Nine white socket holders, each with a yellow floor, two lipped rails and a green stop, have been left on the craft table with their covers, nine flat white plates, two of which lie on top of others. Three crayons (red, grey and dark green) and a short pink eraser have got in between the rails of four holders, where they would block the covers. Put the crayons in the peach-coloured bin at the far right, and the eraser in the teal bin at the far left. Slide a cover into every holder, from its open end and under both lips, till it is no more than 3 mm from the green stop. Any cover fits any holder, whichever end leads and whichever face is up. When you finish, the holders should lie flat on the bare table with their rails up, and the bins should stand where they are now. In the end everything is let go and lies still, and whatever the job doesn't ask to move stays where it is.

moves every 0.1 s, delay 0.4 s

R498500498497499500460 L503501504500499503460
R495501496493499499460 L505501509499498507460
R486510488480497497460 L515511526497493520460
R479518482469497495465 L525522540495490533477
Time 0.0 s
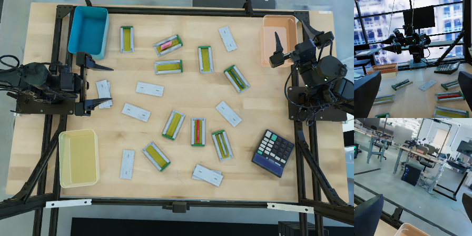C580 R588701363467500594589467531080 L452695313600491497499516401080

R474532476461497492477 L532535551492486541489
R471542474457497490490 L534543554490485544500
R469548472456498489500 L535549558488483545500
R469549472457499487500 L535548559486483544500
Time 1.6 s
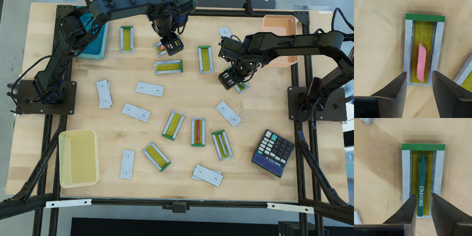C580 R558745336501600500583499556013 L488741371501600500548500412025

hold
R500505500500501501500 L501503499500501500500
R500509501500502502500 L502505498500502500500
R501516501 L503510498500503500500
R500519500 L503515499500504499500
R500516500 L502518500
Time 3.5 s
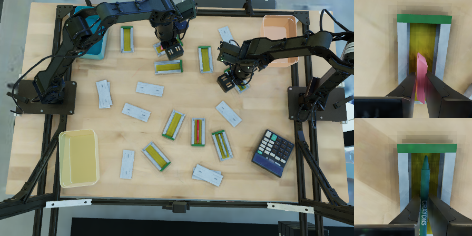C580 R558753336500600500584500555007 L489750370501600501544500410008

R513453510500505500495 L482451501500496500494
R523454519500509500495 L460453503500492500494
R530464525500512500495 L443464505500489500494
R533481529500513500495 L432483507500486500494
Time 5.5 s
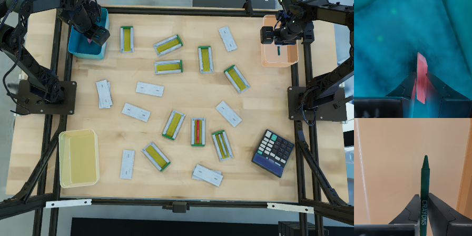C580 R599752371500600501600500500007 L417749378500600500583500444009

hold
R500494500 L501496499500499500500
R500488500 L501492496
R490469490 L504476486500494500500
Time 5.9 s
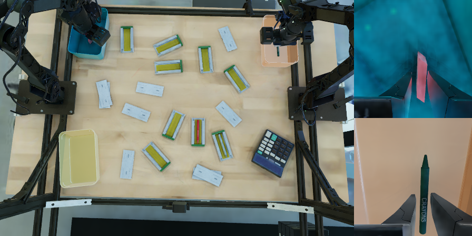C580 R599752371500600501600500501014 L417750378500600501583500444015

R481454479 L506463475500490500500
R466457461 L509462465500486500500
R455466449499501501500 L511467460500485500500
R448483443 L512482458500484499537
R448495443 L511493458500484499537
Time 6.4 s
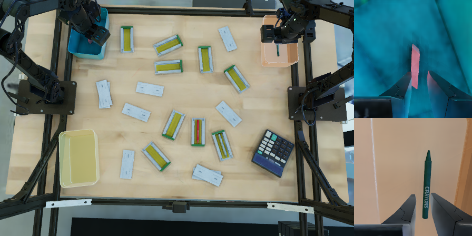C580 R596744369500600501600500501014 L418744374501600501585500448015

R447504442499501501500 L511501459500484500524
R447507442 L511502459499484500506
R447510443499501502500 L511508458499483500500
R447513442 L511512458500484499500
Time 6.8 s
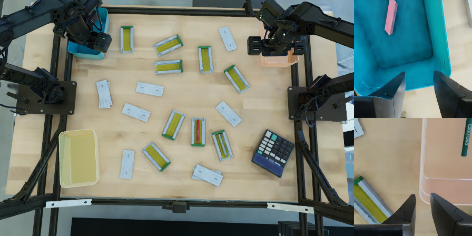C580 R578732349500600500600500501014 L422733358501600501594500467037

R447513443 L511517458500484500500
R447512442 L511519459499484500500
R447512442499501501500 L511519459499484500500
R447512442 L511519458499483500500
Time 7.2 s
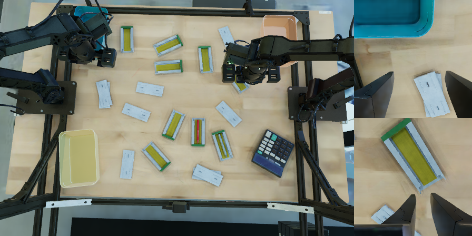C580 R557736326499600500600501500014 L427735341500600500599500489052

R450511446 L511518461500485500500
R455510451499501500500 L510517464500486500500
R471507468 L506511477500491499500
R484504483 L503506488500495499500
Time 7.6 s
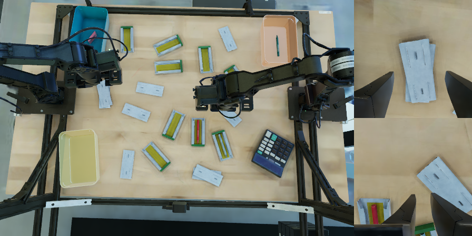C580 R535741303499600500600501499014 L431742324500600500599500511052

R494501494 L501502496
R498500498
hold
hold
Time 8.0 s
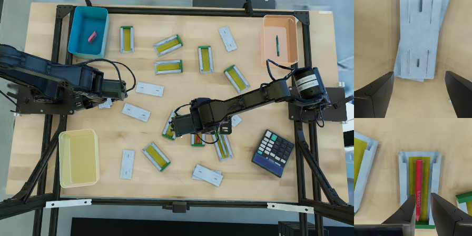C580 R520745287498600500600502499014 L434747312501600500596499528052

hold
R500505500 L500504501
R501510499501501499500 L499508502500500501500
R501515499 L499510502
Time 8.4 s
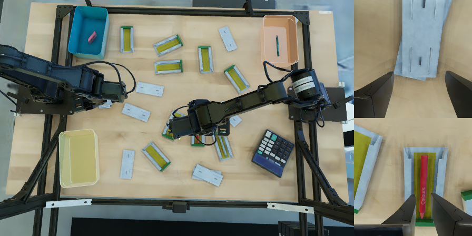C580 R519745286498600500600502499014 L434748311501600500596499529052

R500517499 L499511502
R499514500 L499508501
R499509500 L500504500
R500504500501500499486 L500501500500500500476
R500501500501500499486 L500500500500501500476
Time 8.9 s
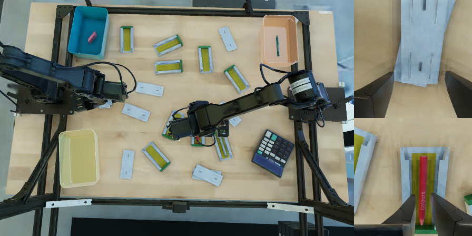C580 R520750286499600501600501498014 L434751312500600500596500529052

R500500500500500500495 L500499500500501500486
R500500500500500500495 L500499500500500500492
R500500500500500500495 L500500500500500500492
L500500500500500500492
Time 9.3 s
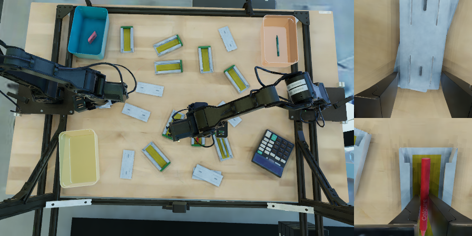C580 R519753286500600501600500498007 L434752312500600500596500528041

hold
hold
R500495500 L501493501
R500491500 L501485502
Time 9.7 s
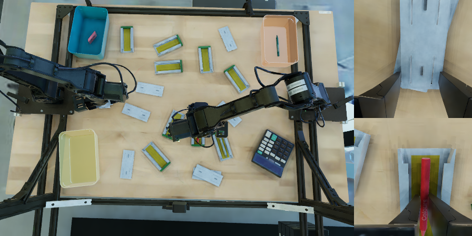C580 R520753286500600502600500498007 L434752312500600500596500528038

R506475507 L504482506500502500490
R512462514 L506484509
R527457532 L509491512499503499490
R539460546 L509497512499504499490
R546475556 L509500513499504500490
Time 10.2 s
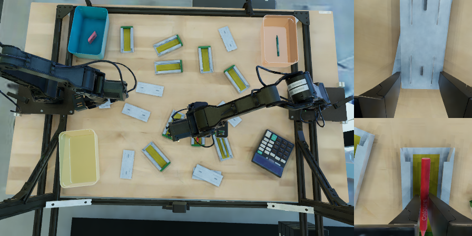C580 R520750286500600501600500498007 L434749313500600501596500528038

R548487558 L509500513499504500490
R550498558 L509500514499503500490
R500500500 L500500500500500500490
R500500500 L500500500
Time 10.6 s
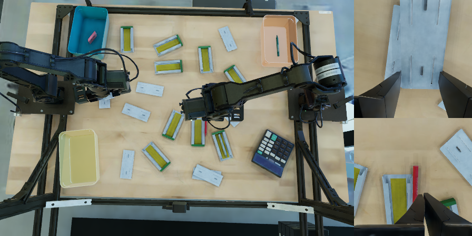C580 R531734300500600501600500497000 L438745318500600500597500523038

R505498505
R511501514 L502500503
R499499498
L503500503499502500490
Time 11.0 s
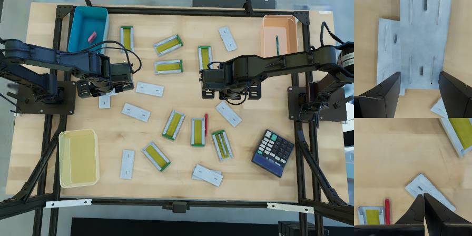C580 R541732312499600500600501498000 L439745320500600499598500521038

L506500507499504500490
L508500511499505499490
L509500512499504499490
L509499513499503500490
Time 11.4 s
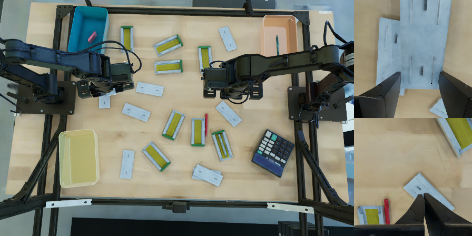C580 R544732314500600501600500497000 L440746321500600499598500521038

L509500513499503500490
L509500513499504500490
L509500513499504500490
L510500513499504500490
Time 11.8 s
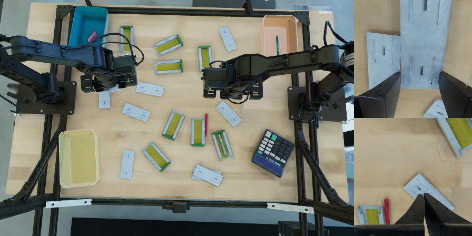C580 R544732314500600501600500497000 L443746325501600498599500516038

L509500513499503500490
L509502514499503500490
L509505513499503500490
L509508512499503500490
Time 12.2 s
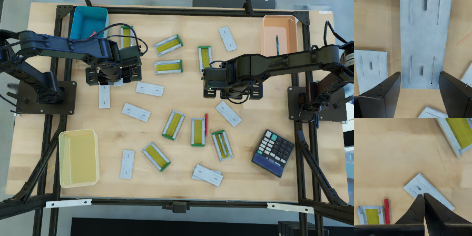C580 R544732314500600501600500497000 L447746331501600496599500511038

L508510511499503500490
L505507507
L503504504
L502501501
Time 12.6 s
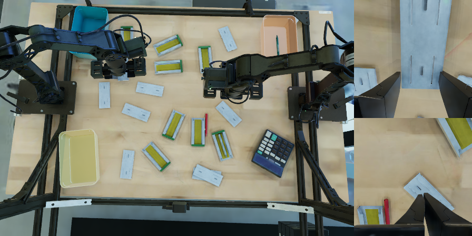C580 R544732314500600501600500497000 L450747336500600495600500507038

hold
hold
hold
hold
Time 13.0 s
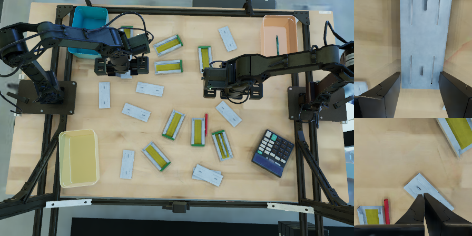C580 R544732314500600501600500497000 L452749338500600494600500504038

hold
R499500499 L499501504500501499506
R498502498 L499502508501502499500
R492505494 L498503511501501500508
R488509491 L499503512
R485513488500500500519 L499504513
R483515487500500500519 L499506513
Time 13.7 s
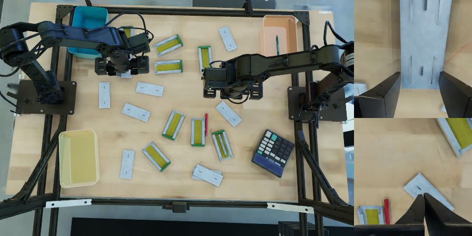C580 R544732314500600501600500497000 L452750339500600494600500505038

R483515487500500500515 L499505515
R483514486 L499503517501500500500
R483515486 L499502520502500500500
R483515487 L498502522503500500500
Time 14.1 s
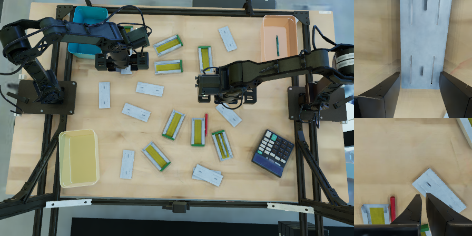C580 R539736310500600501600500498011 L452751344501600494600500504039

R484514488 L499501521
R486513488 L499501521
R491508492 L500500516
R495504496 L499500511
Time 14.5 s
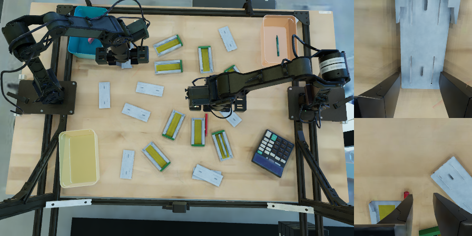C580 R532743305500600501600500498020 L451752351501600496600499504039

R497502499 L499500505
R499501499
hold
hold
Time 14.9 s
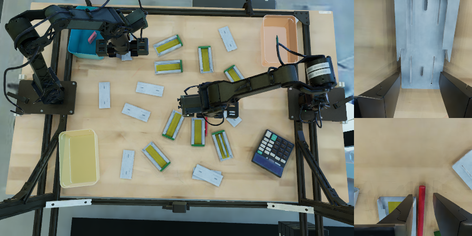C580 R527747301500600501600500498020 L451753358501600497600499503039

hold
R501504501 L501502499501500501514
R501507501 L502503499501499500507
R501512501 L501502495
R500515501 L500501490501500500500
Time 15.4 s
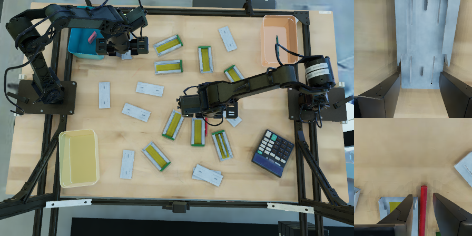C580 R527747301500600501600500498020 L451753359501600497600499504039

R501513500 L500500487
R500508500 L501500487502500500500
R500503500501500500481 L500500492502499500477
R500501500501500500481 L500500496501499500477
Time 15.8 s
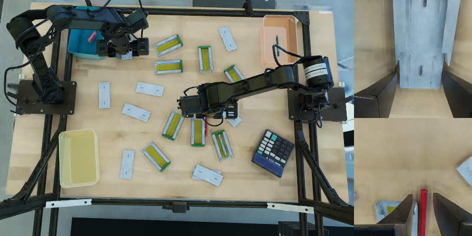C580 R527751301500600501600500498020 L451754358501600498600499504046

R500500500500500500492 L499500501500500500487
R501500500500500500495 L499500504
R501500500500500500495 L499500511
R500501501500500500495 L499500516
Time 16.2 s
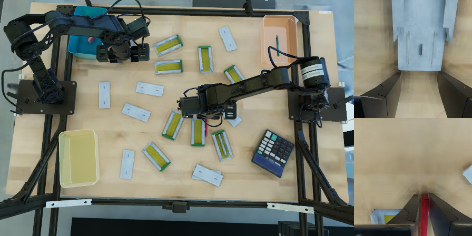C580 R527753301500600501600500498008 L452754354501600500600499504030

L498500517
L498500516
L499501510
L500500506
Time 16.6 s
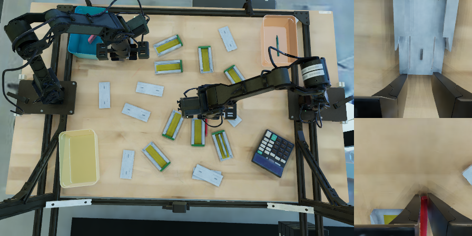C580 R527753301500600501600500498007 L452753356501600500600499504023

hold
hold
hold
hold
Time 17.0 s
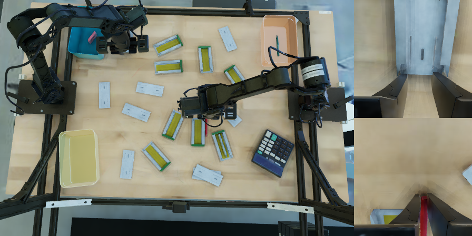C580 R527753301500600501600500498007 L451754362501600500600499504023

R501495500 L499493499
R503491501 L499486499
R512475513 L498477493
R521462525 L496473487
R533454539 L493482480
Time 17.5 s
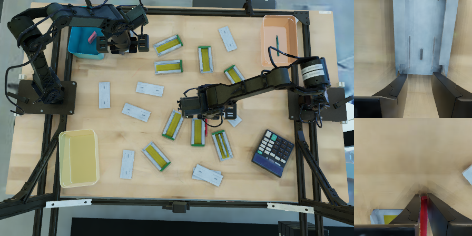C580 R527753301500600501600501498007 L451753362501600501600499504023

R541455547 L491493476
R544470552501500499495 L490501472
R544484551 L490501473
R544495551 L490500473500499500529
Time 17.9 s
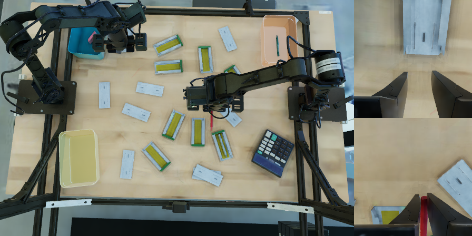C580 R533742308499600501600501498007 L450745359500600500600499504023

R544498552 L490500473500499500529
R544500551 L490501473500499500518
R543499551500500499495 L489501473
R543499550 L490500473
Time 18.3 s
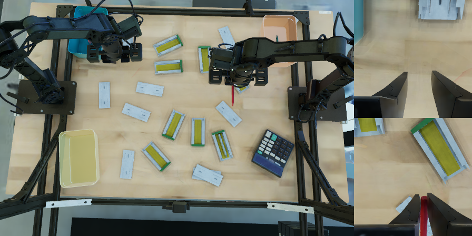C580 R551731328500600501600500497007 L446744348500600500600500504029

R544499550 L490500473
R544500551501499499495 L490500473
R544500551 L490501473499499500500
R538512545 L489501473
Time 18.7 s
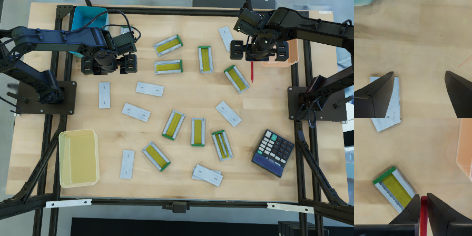C580 R568731349501600501600499497007 L442744337501600500600499505052

R533525539 L489501473
R518541524 L490504472
R508550511 L490507473
R501539503 L491509475
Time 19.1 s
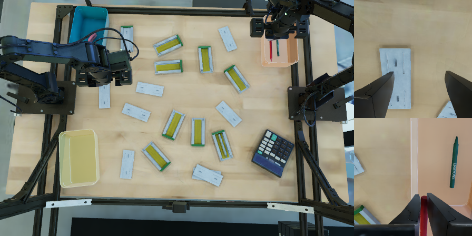C580 R586732369501600500600499498007 L438744327501600501600499505052

R501522501 L491511477
R500508500500500500514 L494508485
R501503499499500499508 L497505492
R499500501500500500505 L499502498
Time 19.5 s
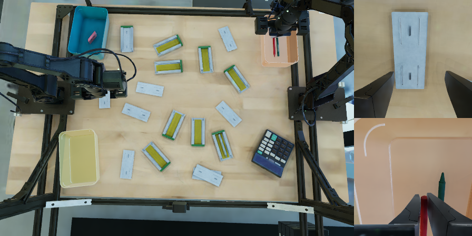C580 R593748377501600501600499498007 L434745316501600500600499505052

hold
hold
hold
hold
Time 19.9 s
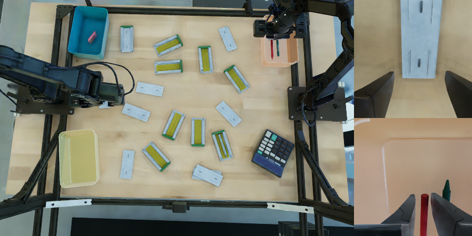C580 R593752377501600500600499498015 L432748310501600500600499506052

R500494500 L499505500500499501500
R500488499 L499510500
R494469486 L500513500
R489454475500498500500 L500513500500499500500
R478458454500496500500 L500508500
R471469440500495501500 L500504500
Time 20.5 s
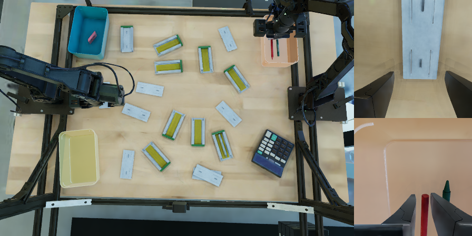C580 R593750378501600501600499498014 L432749310500600500600500506052

R467486431500494501500 L501501500500500500476
R468497431499494500500 L500500500500500500476
R467506430499494500500 L500500500500500500486
R467509430499495501500 L501500500500500500492
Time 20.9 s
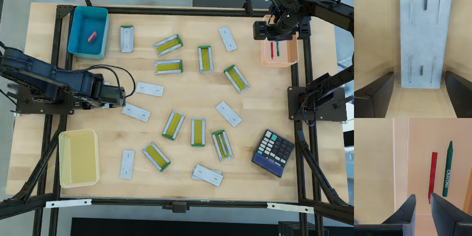C580 R586735364501600501600499503014 L432753310500600500600500507052

R467512430500494501500 L500500500500500500492
R466513429500494501500 L500500500500500500492
R466515429500494500500
R466515430499494501500
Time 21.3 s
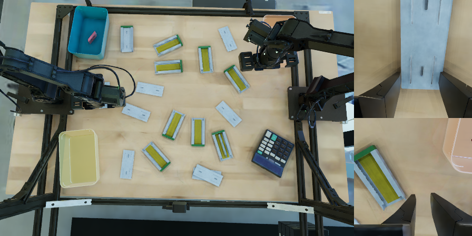C580 R573734337501600501599499511014 L432754310500600500600500507038

R466514430499494501500
R466514429499494500500
R469512434500494500500
R472511440500495500500
